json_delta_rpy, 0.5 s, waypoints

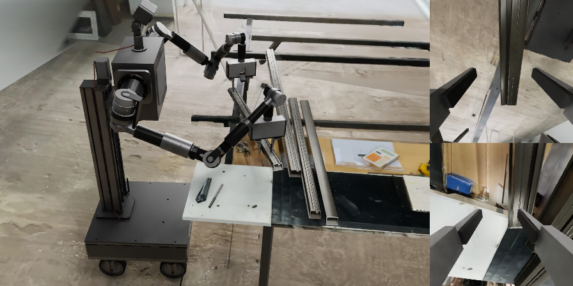R 637 -260 65, 0 -1 -100, 97 26 0, 48. L 526 309 69, 0 0 -100, -96 -27 0, 72. Base. Camera 494 -1924 1241, -4 82 -56, 100 5 0

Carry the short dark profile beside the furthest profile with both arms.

{"right": {"position": {"x": 31.4, "y": 32.8, "z": -0.3}}, "left": {"position": {"x": -17.8, "y": 12.7, "z": -0.3}, "grip": 0.87}, "base": {"forward": 0.0, "left": 0.0, "turn_left": 0.1}}
